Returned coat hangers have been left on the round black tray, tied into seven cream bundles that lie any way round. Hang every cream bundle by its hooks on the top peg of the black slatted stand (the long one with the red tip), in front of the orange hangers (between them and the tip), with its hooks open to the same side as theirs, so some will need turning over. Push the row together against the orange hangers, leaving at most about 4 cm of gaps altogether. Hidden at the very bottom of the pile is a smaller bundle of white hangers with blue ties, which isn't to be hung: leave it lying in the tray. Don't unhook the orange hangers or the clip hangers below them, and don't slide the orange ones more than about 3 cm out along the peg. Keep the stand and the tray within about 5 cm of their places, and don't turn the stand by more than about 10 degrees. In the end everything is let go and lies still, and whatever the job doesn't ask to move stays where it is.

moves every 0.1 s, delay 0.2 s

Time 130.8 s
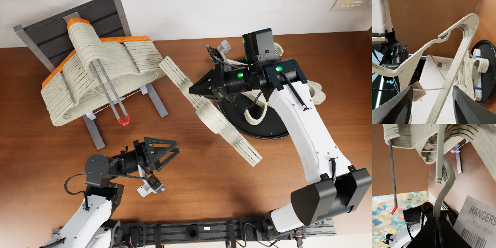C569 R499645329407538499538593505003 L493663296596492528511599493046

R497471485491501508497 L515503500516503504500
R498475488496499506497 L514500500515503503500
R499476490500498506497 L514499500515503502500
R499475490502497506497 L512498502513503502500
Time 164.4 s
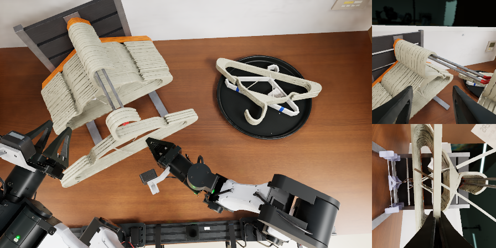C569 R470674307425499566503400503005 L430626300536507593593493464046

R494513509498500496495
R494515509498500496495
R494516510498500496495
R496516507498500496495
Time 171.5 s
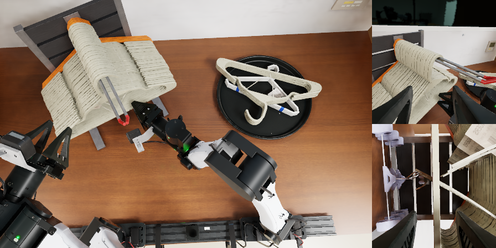C569 R455688340425502566501400504045 L430626300536507593593493465046

R521501489490508500500
R525501499485512502500
R529501506482515503500
R534501514480517504500
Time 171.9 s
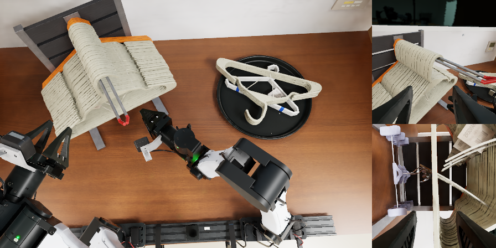C569 R464687333427507568500400509045 L430626300536507593593493465046

R538500519479518505500
R541499522480519506500
R544499525480520506500
R545500525480520506500
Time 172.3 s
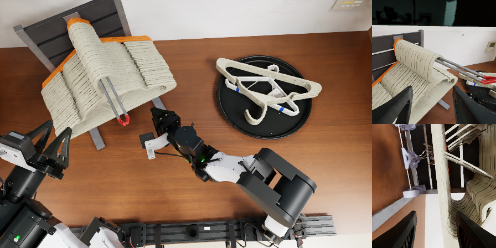C569 R473688334438522575501404529045 L430626300536507593593493465046

R543498526481520507500
R541492527483520509500
R539487528484520510500
R539485527485520509500
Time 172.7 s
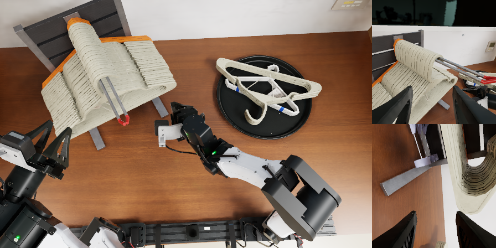C569 R488691339454541579507413549045 L430626300536507593593493465046

R538485526485520509500
R538486526485520509500
R539486525486520509500
R539487524486520509500
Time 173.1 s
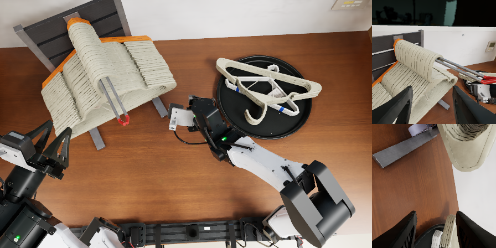C569 R500691344468555577517423562045 L430626300536507593593493465046

R538487523486519509500
R538487522486519509500
R537490522485518508500
R537495520484518508500
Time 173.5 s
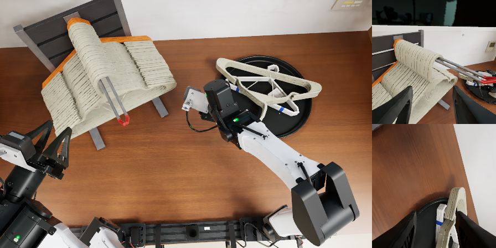C569 R517688350485570570535437570045 L430626300536507593593493465046

R537501520483518507500
R537504519483518507500
R534504519485517507500
R523504516489513506500
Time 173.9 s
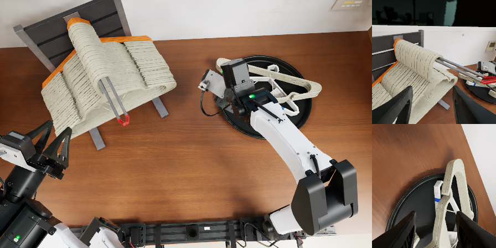C569 R530685353495580560548449571045 L430626300536507593593493465046

R519505513491511506500
R518506511491510505500
R518507511491510505500
R516507511492509505500
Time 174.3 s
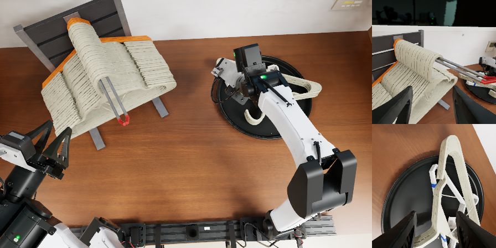C569 R541684357501587549561460569045 L430626300536507593593493465046

R510508509494507504500
R508507509494506504500
R507508508494506504500
R509508509495506504500
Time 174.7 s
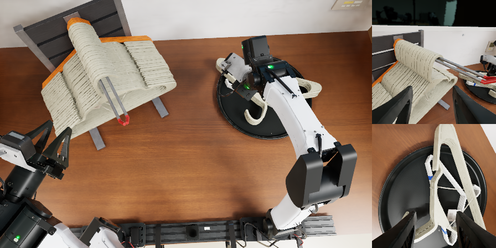C569 R546684358504590543566465567045 L430626300536507593593493465046

R510509508494506504500
R510509507494506503500
R509509508495506503500
R506508507496505503500
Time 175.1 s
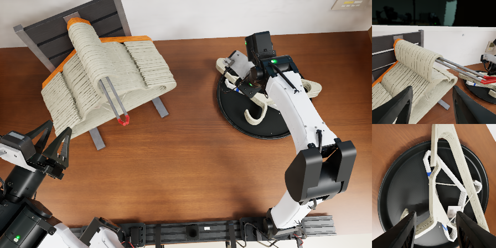C569 R548684358504592540569468566045 L430626300536507593593493465046

R504508506496504503500
R503509506497503503500
R502509506497503503500
R502510506497503503500
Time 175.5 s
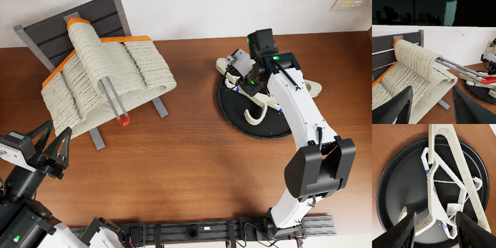C569 R550684359505592538570470564045 L430626300536507593593493465046

R502510506497502503500
R502508504497502502500
R500504502
hold
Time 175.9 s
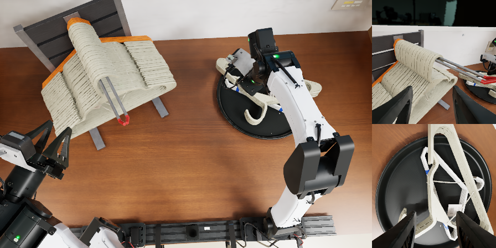C569 R550686360504593536572472564045 L430626300536507593593493465046

hold
hold
hold
hold
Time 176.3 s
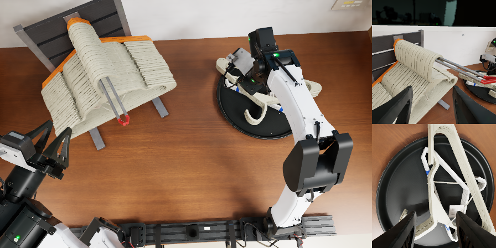C569 R550686360504593535573473563045 L430626300536507593593493465046

R500508504496500500500
R501515507492500499500
R501526512488500499500
R502533514485500498500
R502536516484499499500
R502537515485499499500
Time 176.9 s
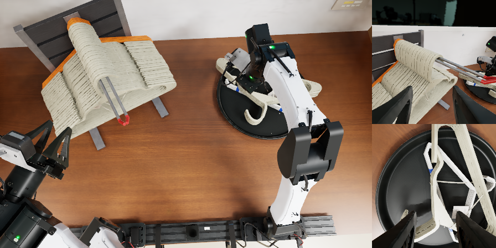C569 R550692362505597524573480566045 L430626300536507593593493465046

R501524511491499499500
R501521507493498499500
R501518505494498499500
R501515504496498500500
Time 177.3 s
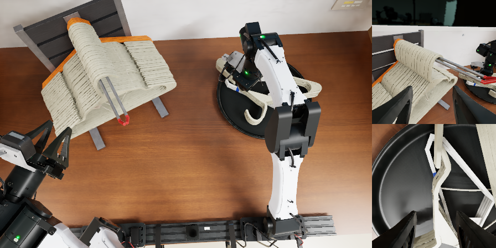C569 R551703366506599508573490567045 L430626300536507593593493465046

R502518502497498500500
R502516501
R502515500
R501515498497498499500
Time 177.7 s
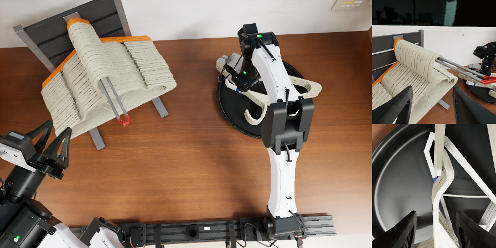C569 R551708368507600503573493568045 L430626300536507593593493465046

R502517495496498499500
R502517496497497499500
R502516496498497499500
R502517495497498499500
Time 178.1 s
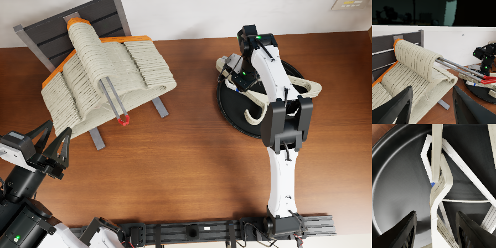C569 R551710369507600504573493567045 L430626300536507593593493465046

R502517495497498499500
R503514496498498499500
R502514495497498499500
R503512494497498499500
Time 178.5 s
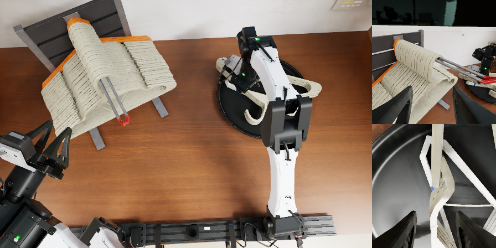C569 R551713369507600504573492568045 L430626300536507593593493465046

R502510495497498499489
R502510495497498499489
R502509495497498499494
R502508495498498499500
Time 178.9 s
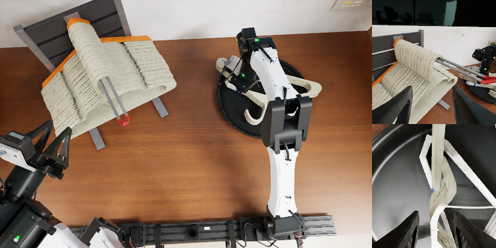C569 R551713369507600504573493568037 L430626300536507593593493465046

R502506497
R502502499
R501498501500499500466
R501498501500500500466
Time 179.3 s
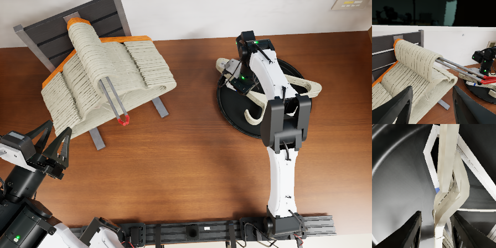C569 R551716367507600501572494569034 L430626300536507593593493465046

R500498501501500500490
R500498501501500499494
R499498500501501499494
R500498500501501499494
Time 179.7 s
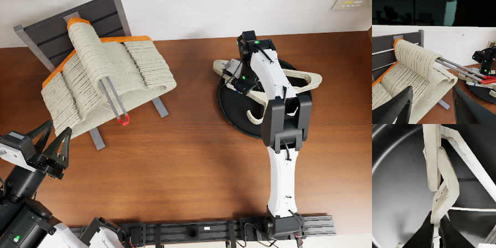C569 R552716367506600501572495570007 L430626300536507593593493465046

R501498501
R501498501
R501498501
R502498501
R502498500
R501498500
R501498500
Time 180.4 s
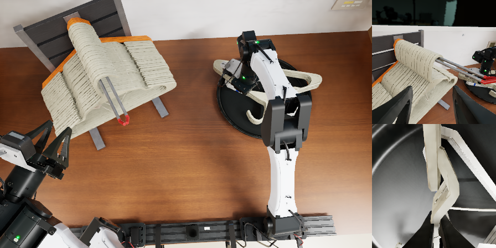C569 R552716367506600501572495569007 L430626300536507593593493465046

R502498500
R502487500
R501475500
R501462502
R498452508504500501494
R490450506506503505494
R483454499505506508494
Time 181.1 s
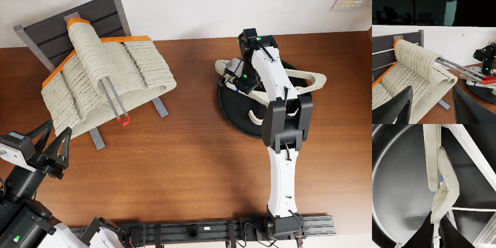C569 R553710365508600498573495569007 L430626300536507593593493465046

R470457487505510513494
R457450481508513518494
R446442472509516521494
R440437469510517523494
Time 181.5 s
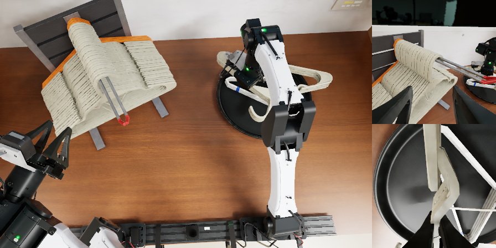C569 R550700363504600499578497562007 L430626300536507593593493465046

R445445470508516523494
R451455471506515521494
R457464473503514520494
R458465472503513519494
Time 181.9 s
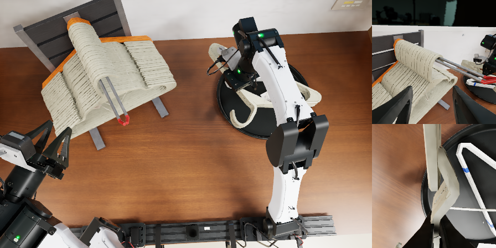C569 R535686355488599509587506549007 L430626300536507593593493465046

R458463472503512519494
R459461472504511519494
R459461471504511520494
R460462469503511520494
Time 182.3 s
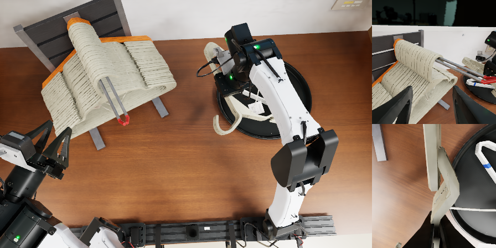C569 R525680347478596514592516536007 L430626300536507593593493465046

R462464469502510519494
R462464469502510519494
R463465468502510520494
R465466468501509519494
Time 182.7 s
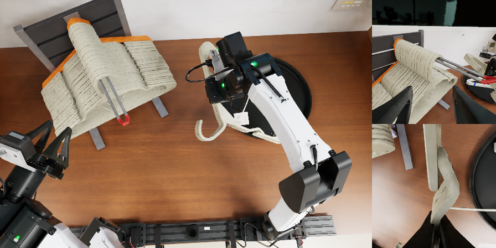C569 R515672340467592523593527526007 L430626300536507593593493465046

R466465466501509520494
R466465466501509521494
R469468467500508519494
R471468467500509520494
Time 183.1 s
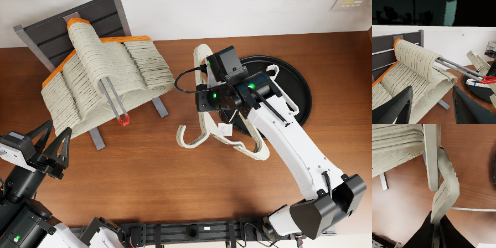C569 R505666331456584531590541517007 L430626300536507593593493465046

R471468467500510521494
R477472471500508518494
R479470471499509519494
R478470472500510521494
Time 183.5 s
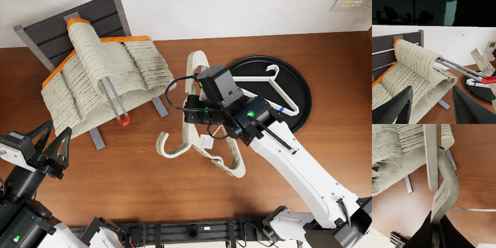C569 R496659322445575537582556510007 L430626300536507593593493465046

R479469470500511524494
R482470471499511525494
R488472476498512525494
R490475479498511525494
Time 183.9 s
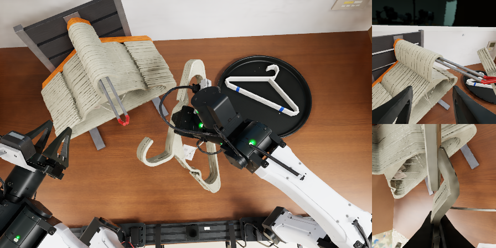C569 R489653314435562545570571503007 L430626300536507593593493465046

R493478483497511525494
R495480485497511525494
R497481488497510525494
R498482490497510525494
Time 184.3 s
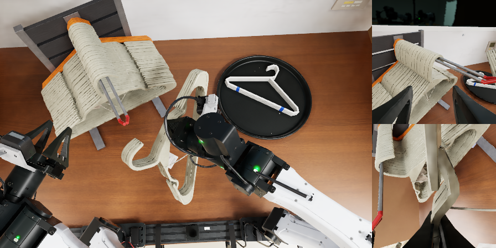C569 R485648309429544554550586495007 L430626300536507593593493465046

R499484492496510525494
R500485493496510525494
R500487494495509525494
R500488494494509525494
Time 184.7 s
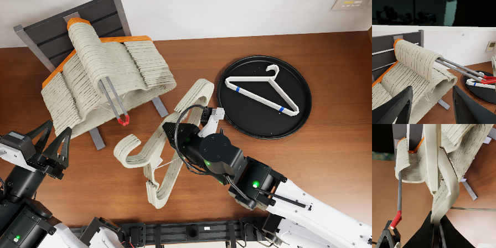C569 R484646307427527563526596489007 L430626300536507593593493465046

R499490493493507525494
R499492492492507525494
R497495488491505526494
R496498484491504525494
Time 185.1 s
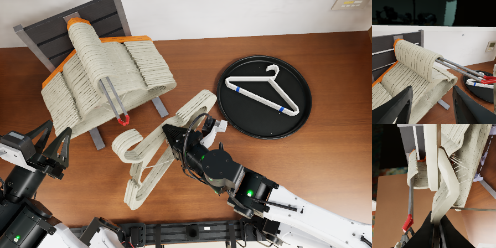C569 R484647306430513570501598482007 L430626300536507593593493465046

R496496487493501518494
R495497489493500515494
R494495490495500514494
R491496489495498513494
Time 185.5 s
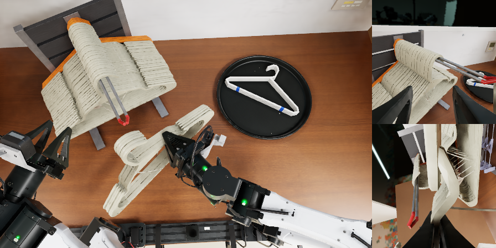C569 R484649303432505573480595475007 L430626300536507593593493465046

R492498491496498508494
R491495496497498506494
R490490499499498506494
R488488501500498505494
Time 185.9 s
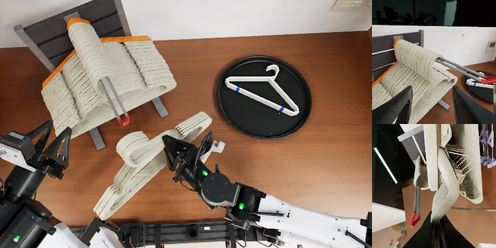C569 R484651301434502575471591472007 L430626300536507593593493465046

R487487502500498505494
R488484502500498505494
R489480501501498506494
R491476500502497507494
